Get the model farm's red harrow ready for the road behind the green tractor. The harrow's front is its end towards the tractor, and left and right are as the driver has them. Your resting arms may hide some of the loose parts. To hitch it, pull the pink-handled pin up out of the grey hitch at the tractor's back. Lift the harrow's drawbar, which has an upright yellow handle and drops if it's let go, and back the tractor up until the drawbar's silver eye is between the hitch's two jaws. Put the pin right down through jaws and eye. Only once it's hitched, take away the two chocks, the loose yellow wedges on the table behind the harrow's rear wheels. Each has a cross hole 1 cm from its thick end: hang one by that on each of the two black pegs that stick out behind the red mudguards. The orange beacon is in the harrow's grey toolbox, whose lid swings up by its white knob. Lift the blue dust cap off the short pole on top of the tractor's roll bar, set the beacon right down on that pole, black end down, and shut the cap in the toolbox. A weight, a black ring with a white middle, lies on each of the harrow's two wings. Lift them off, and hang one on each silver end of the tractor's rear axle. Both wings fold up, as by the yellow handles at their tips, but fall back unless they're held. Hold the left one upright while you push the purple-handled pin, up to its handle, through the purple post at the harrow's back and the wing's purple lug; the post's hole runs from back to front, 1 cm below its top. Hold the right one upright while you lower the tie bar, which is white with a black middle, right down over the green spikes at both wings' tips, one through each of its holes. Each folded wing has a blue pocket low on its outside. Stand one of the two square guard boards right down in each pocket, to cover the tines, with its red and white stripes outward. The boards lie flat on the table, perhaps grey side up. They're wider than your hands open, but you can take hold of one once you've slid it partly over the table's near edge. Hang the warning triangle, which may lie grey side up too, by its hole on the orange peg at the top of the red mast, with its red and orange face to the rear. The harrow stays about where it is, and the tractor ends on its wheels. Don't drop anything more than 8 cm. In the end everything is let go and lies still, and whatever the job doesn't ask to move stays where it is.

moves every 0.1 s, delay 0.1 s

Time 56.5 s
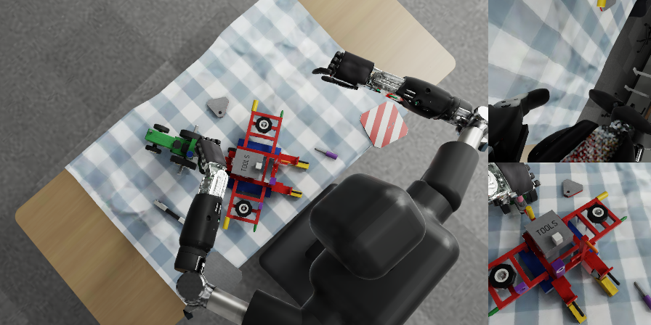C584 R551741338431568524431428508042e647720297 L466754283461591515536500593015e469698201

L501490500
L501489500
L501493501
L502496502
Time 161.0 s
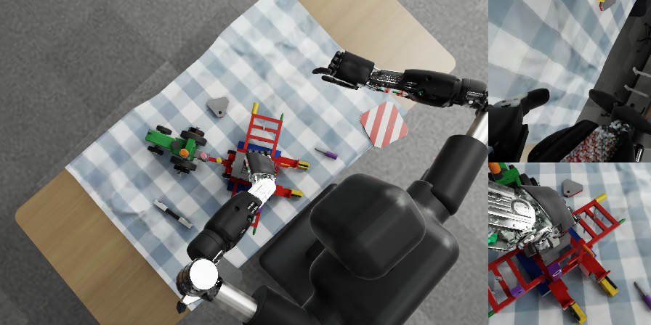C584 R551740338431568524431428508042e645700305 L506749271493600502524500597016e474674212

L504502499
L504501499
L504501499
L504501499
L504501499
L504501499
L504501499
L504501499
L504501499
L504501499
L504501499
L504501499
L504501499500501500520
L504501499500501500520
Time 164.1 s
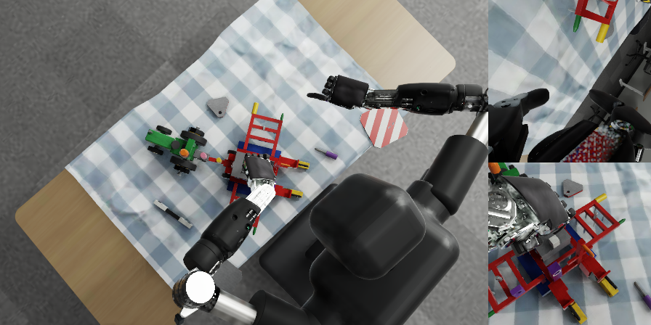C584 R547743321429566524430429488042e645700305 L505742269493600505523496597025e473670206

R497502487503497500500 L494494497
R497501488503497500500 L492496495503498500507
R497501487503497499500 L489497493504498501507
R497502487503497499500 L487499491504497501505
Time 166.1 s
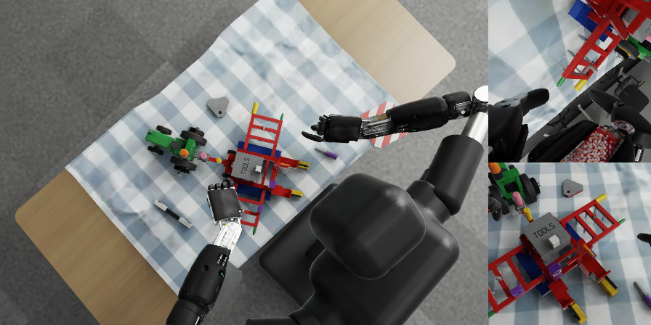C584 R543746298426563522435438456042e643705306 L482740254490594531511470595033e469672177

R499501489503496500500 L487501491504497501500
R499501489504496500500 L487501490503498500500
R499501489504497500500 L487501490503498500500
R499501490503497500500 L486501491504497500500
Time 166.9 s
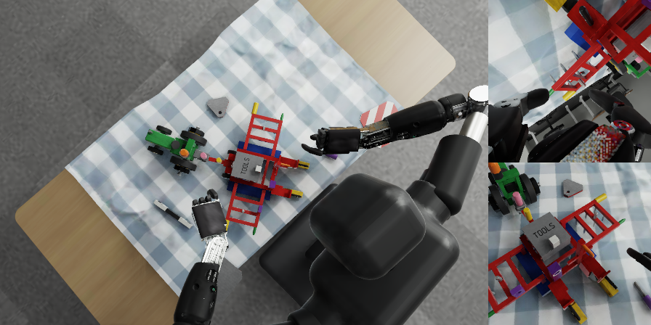C584 R543747290424562522439444444043e642707306 L472740248487590542506459591036e470672167

R501501492503497500500 L486501490504497500500e503504486
R500501491504497500500 L487501490504497500500
R500501491504497499500 L487500491504497500500
R500500491503496500500 L487500491504497500500
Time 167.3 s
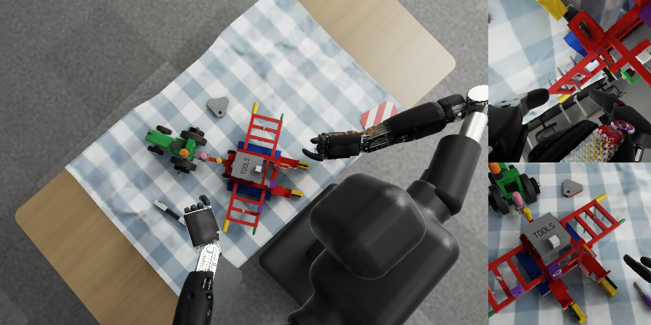C584 R544748287424561522441448439043e641707306 L467740244485587547503453588037e471673162

R500500492503496500500 L487501491503498500500
R501500492503497500500 L487501491503498500505
R501500492503497500500 L486501491504497500505
R501500493503497500500e497496503 L487501490504497500500
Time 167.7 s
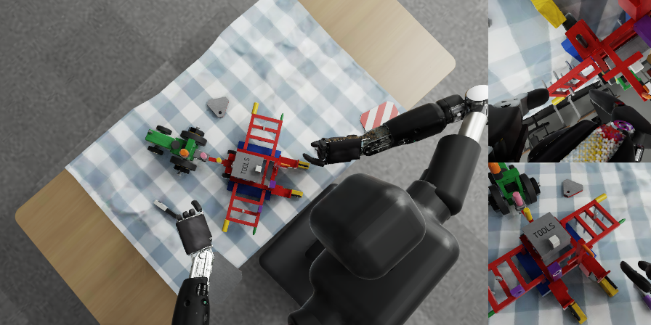C584 R544748284423560521443451434043e641707307 L462740241484584551501448585038e473673160

R502501493503496500500e496495503 L487501490503497500500
R502501494504496500500 L487501491503497500500
R502500494504497500500 L487501491504498500500
R502500493504497499500 L487501490504498500500
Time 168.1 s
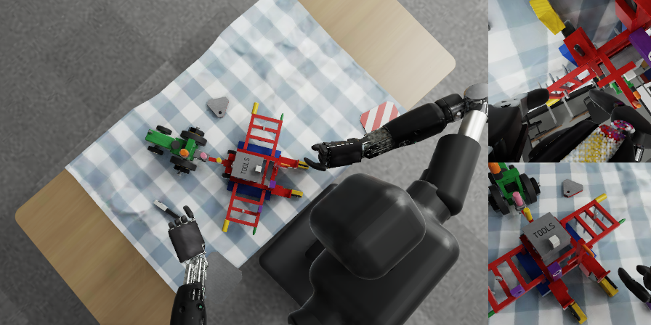C584 R545748282422559521447455428043e640706308 L456740238482580557499442582039e473673157

R502500493504497499500 L487501490503497500500
R501501494503497500500 L487501490503497500506
R501501495503496500500 L487501491504498500506
R501501495504496500500 L487501490504498500505
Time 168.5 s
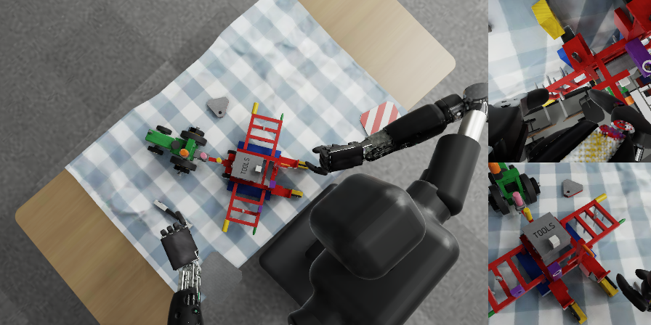C584 R545749279422559520449459424043e640706308 L452740235480577560496438578041e474673156

R502501495504497500500 L487501490503497500500
R502502494503497499500 L487501490503497500500
R502502495504497499500 L487500491504498500500
R501501495504497500500 L487501491503498500500
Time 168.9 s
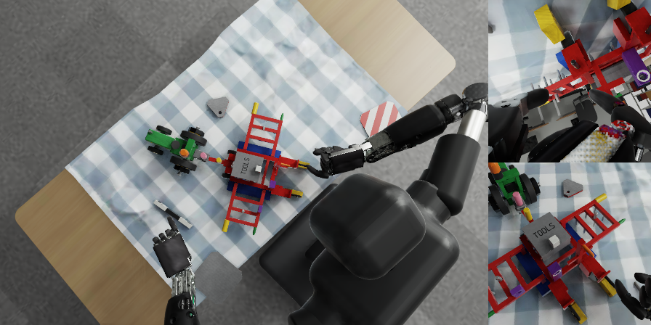C584 R546750278421558520452464420043e639706308 L447740232479574564494434575042e474673155

R501501494503497500500 L487501490503497501500
R502504492507494499500 L492501494
R503507490510491499500 L497501497e501504495
R502507491508493499500 Le502504495
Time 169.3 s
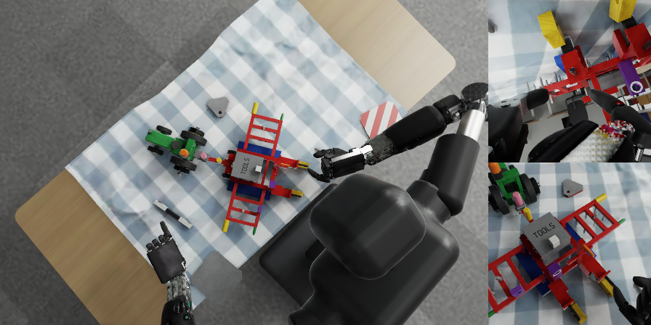C584 R547751275421557520458472414043e639707308 L443740229476571566493431572042e475674154

R501509494508494499496 L500502497
R500510497508494499500 L500501498
R499509498507495499500
R499508498506496499500
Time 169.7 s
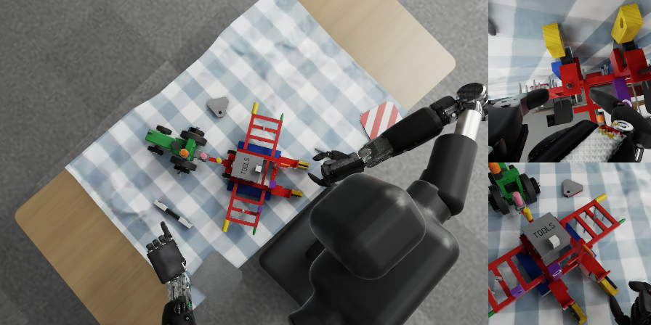C584 R548755273420556520466483408043e637708309 L443741229476571566493431572042e475674153

R499506498504497499500
R499505500503498499500
R499505501503498500500
R499506501503498500500
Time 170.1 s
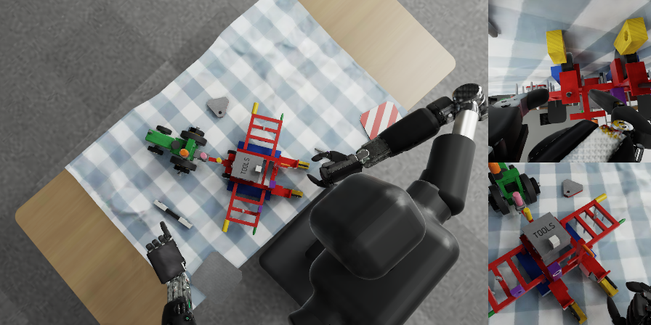C584 R547757273420556520469489405043e636710309 L443740229476571566493431572042e475674153

R498505501
R498505501502499500500
R499504500503498500500e495500503
R499504500e495499503
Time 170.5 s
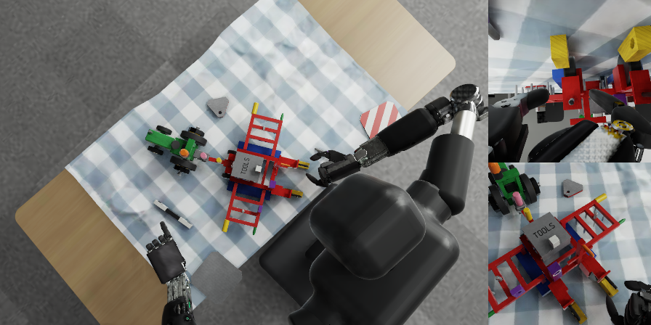C584 R547759273419556520471493405043e635711309 L443740229476571566493431572042e475675153

R499503502502499499500 Le501504496
R499503501 Le501504496
R499503501502499500500 L500502498
R499504501
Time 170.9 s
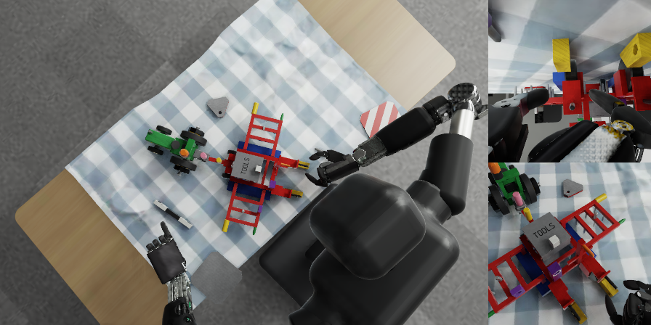C584 R547761274420556521472495404043e634711310 L443741229476571566493431572042e475675152

R499504500502499500500 L499498501
R499503500502498500500
R499503501
R499504501502499500500
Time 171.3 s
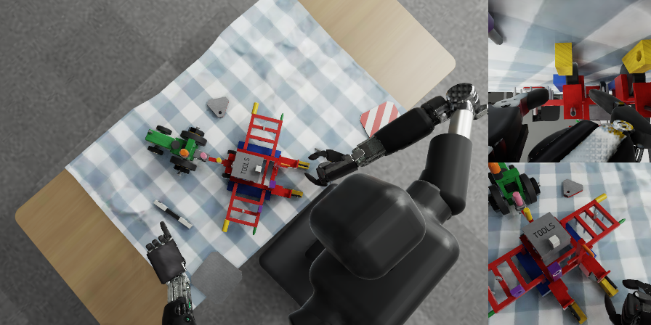C584 R546762275419555521474498404043e634712310 L443740229476571566493431572042e475675152

R499504500
R499502500501499500500
hold
hold
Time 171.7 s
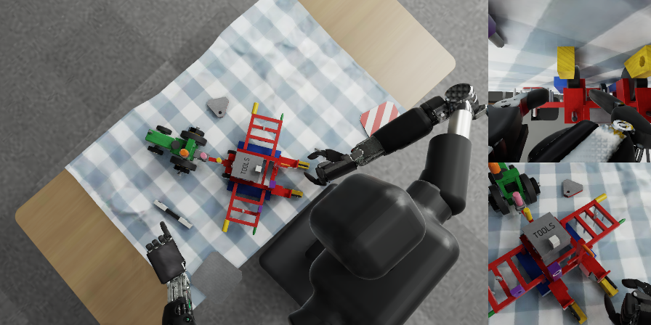C584 R546763275419555521474500403043e633713310 L443740229476571566493431572042e475675152

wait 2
R499504500500498500487
R499506500500497500487
R499507500500498499494
R498506500500498500500
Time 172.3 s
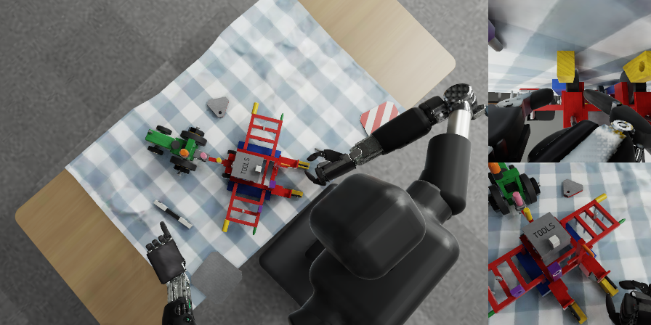C584 R546765275419555519477500403031e633713310 L443740229476571566493431572042e475675152

R498505501
R499505501500499500500
R499504500
R499504500
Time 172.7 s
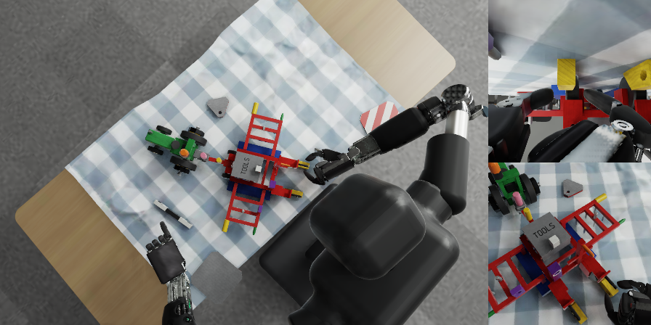C584 R545767275419556517479500402031e632714310 L443740229476571566493431572042e475675152

R499504500
R500503500
R500503500
R499504500
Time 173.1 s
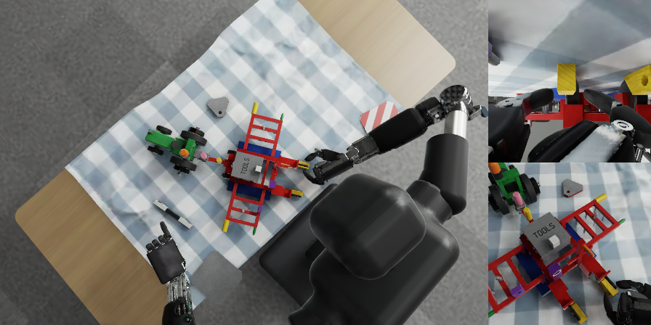C584 R545769275419556517479500402031e632715310 L443740229476571566493431572042e475675152

R499504500
R500504500
R500504499
R499504499
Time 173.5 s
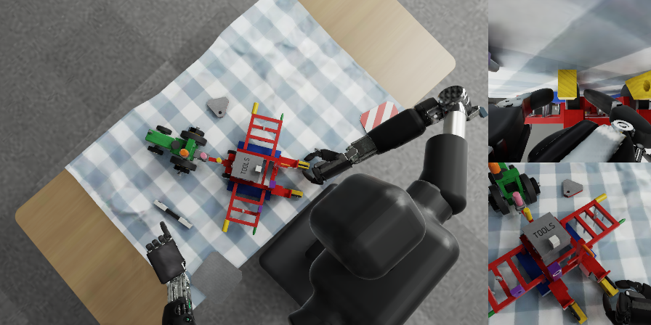C584 R545770275419555517479500402031e631716309 L443740229476571566493431572042e475675152

R499503500
R500502500
R500501500500499500477
R500500499500499500477
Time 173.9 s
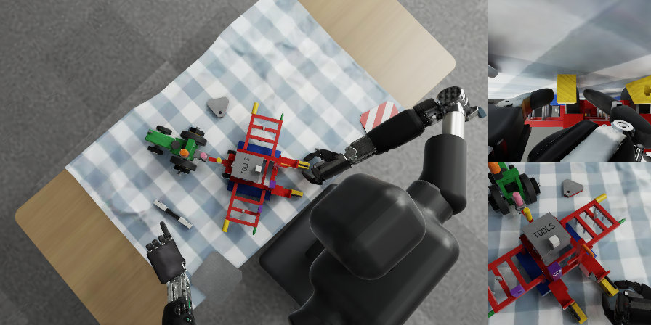C584 R545771275419556517479500402023e631717309 L443740229476571566493431572042e475675152

R500500500500500500495
R500500500500500500495
R500500500500500500495
hold
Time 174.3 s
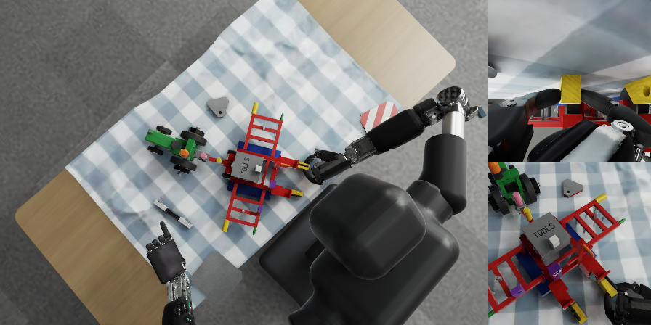C584 R545771275419556517480500402015e631717309 L443740229476571566493431572042e475675152

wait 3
R504500499
R507500498
R508500498
R507500499
R507500499
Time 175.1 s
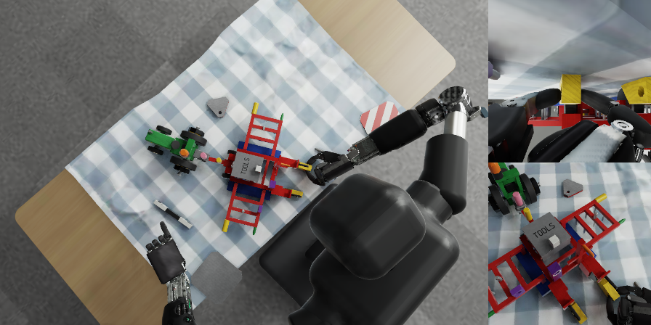C584 R547771274418555517480500402015e632716309 L443740229476571566493431572042e475675152

R506500499
R505500499
R505500500
R505500500
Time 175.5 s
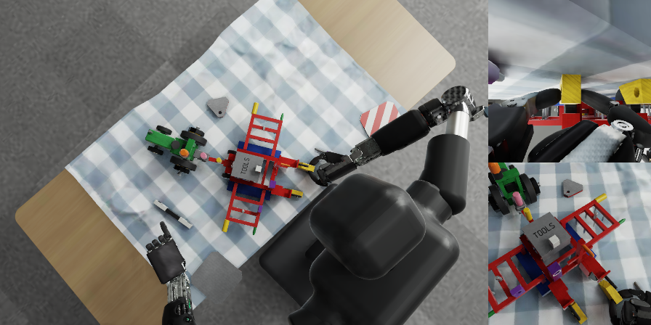C584 R549771274418555517480500402015e633715309 L443740229476571566493431572042e475675152

R505500499
R504500499
R504500499
R504500500
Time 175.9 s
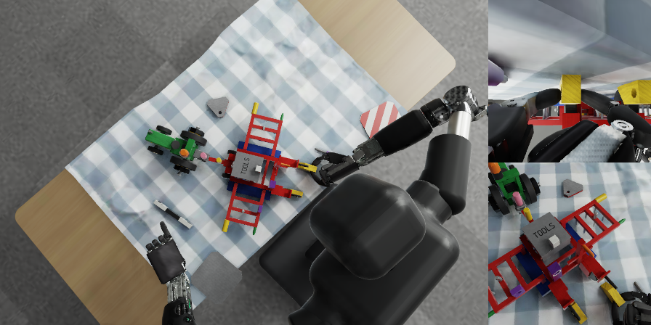C584 R550771274418555517480500402015e634714309 L443740229476571566493431572042e475675152

R504500500
R504500499
R505500499
R505500500
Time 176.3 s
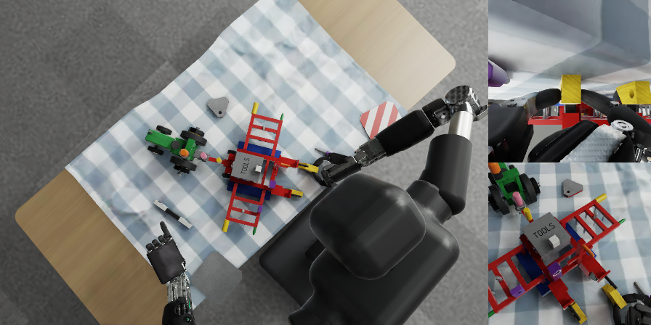C584 R552771273418555517480500402015e635713309 L443740229476571566493431572042e475675152

R504500500
R503500499
R502500499
hold
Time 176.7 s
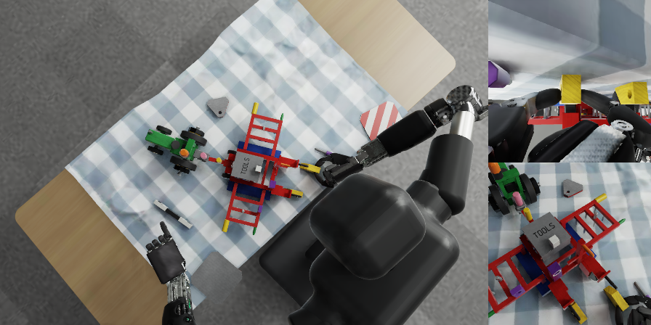C584 R553771273418555517480500402015e635713309 L443740229476571566493431572042e475675152

hold
hold
R501500501500500500522
R500500501500500500522
R500500500500500500513
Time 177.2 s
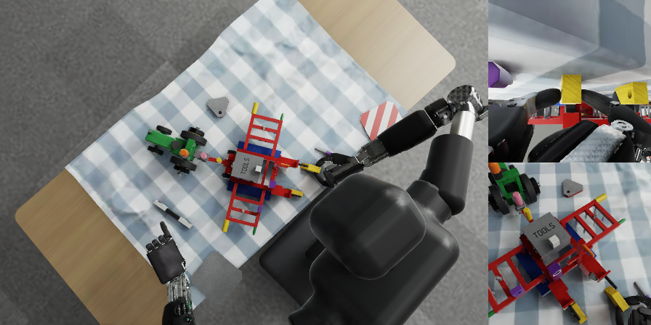C584 R553771273419555517480500402020e635712309 L443740229476571566493431572043e475675152

R500500500500500500505
hold
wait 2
R501494500
R501488500
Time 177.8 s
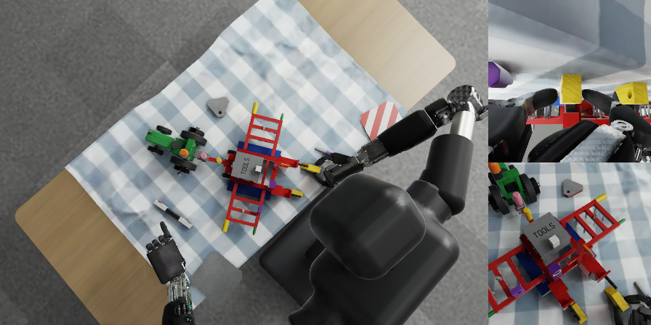C584 R553771273418556517480500402025e636712309 L443740229476571566493431572043e475675152

R501490500
R500489500500500500505
R500486500500500499505
R500485501
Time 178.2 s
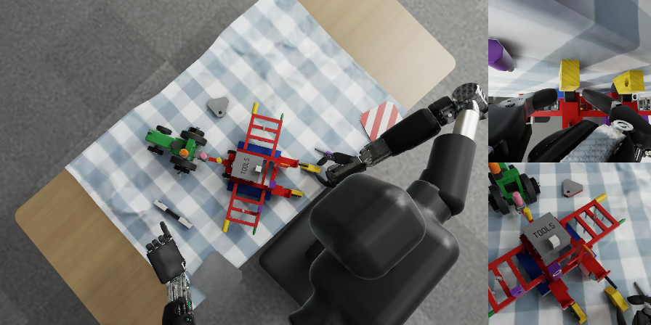C584 R554767273419556516480500402026e636709309 L443740229476571566493431572043e475675152

R501487501500500499500
R499492500498500492506
R497496499497500486506
R495497499497500486508
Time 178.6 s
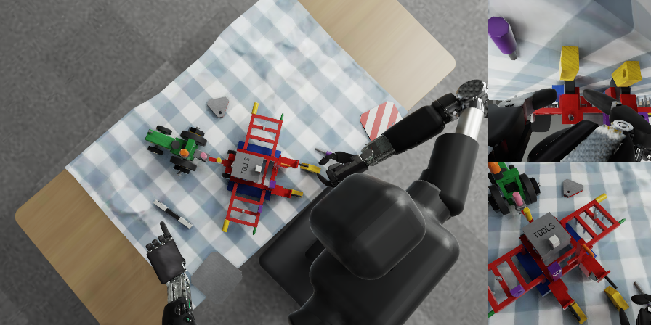C584 R554763273425564515480500402028e636705310 L443740229476571566493431572043e475675152

R495498498497500486507
R496498499499500492505
R497498499
hold
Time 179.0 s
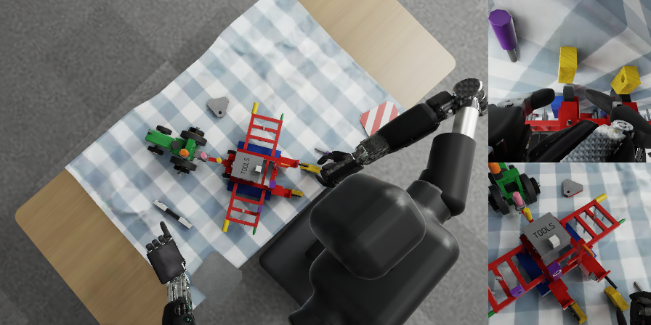C584 R553763272436576513480500402031e634706311 L443740229476571566493431572043e475675152

hold
hold
hold
R496501501500502500493
R493503503500503500493
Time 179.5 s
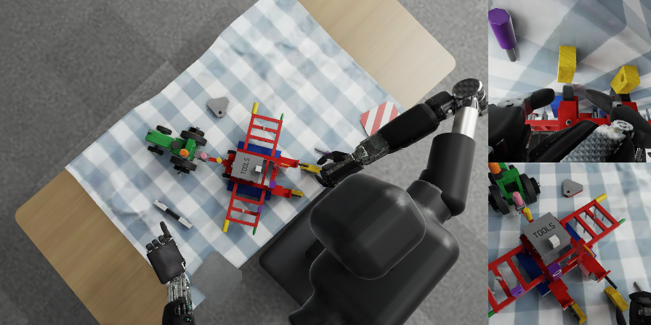C584 R553763272436576514479500402031e634707311 L443740229476571566493431572043e475675152

R492504504500504501500
R492504503500504501500
R494503502
R496504502500502500500
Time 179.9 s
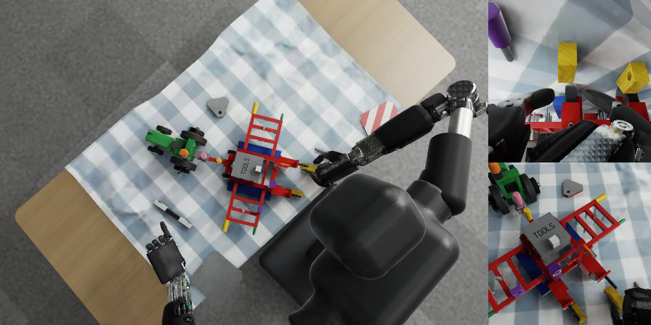C584 R550764273436575517475500403031e632710311 L443740229476571566493431572043e475675152

R497505502
R497505501
R497505501
R498505501500501500500
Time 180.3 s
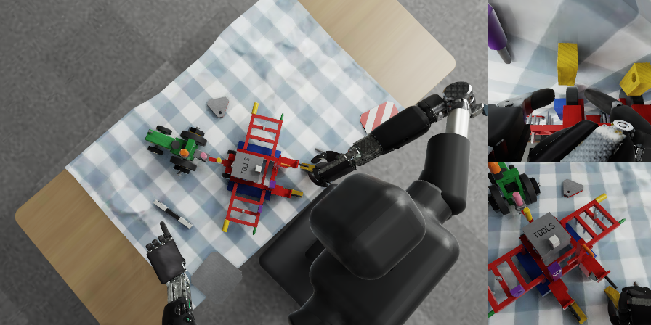C584 R549766274436575518473500404031e631712311 L443740229476571566493431572043e475675152

R498504501
R498504501
R499504501
R499504500
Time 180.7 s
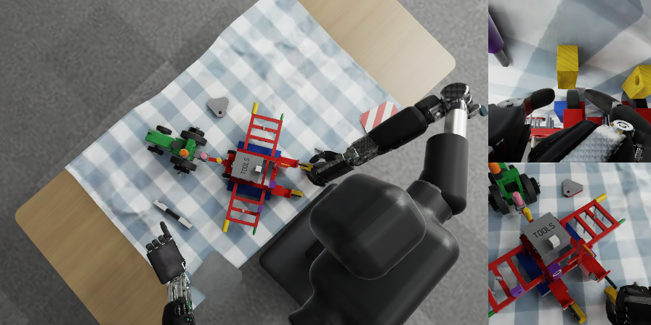C584 R548767274437575518472500404031e631714311 L443740229476571566493431572043e475675152

R499504500
R499504500
R499504500
R499504500
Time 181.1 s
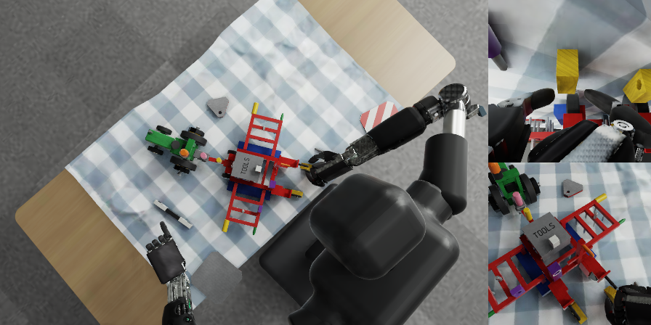C584 R547769274437575518472500404031e630715310 L443740229476571566493431572043e475675152

R499504500
R499504500
R499504501
R499502501499501500477
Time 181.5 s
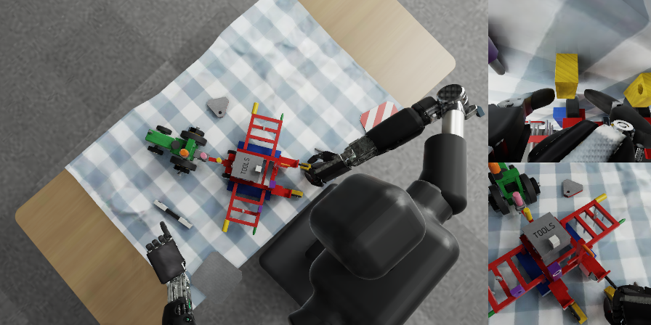C584 R547770274437575518472500404031e630716310 L443740229476571566493431572043e475675152

R500501500500501500477
R500500500500500500494
R500500500500500500494
R500500500500500500494
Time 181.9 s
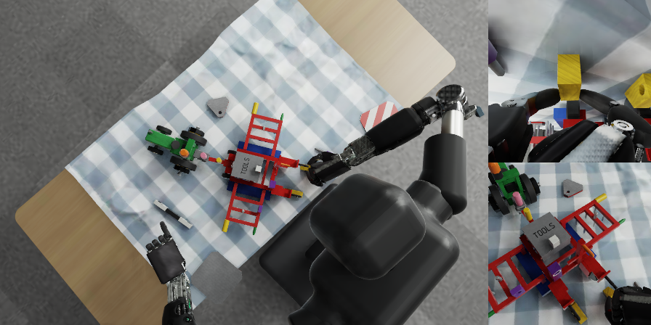C584 R547771274437575519472500404016e630716310 L443740229476571566493431572043e475675152

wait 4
R505496500
R509492499
R511490500
R510491500
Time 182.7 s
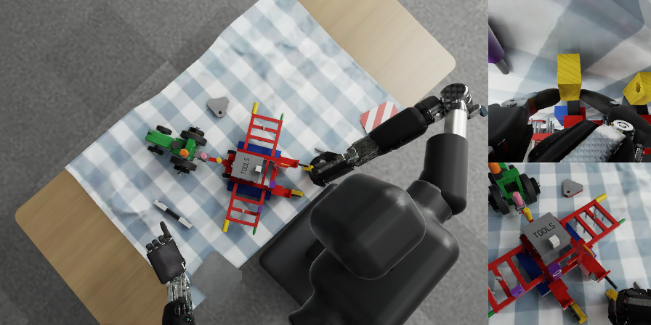C584 R549769274437575518472500404016e631714310 L443740229476571566493431572043e475675152

R508491502496507497490
R507490503493513495490
R506490504493514495490
R506491503492514494490
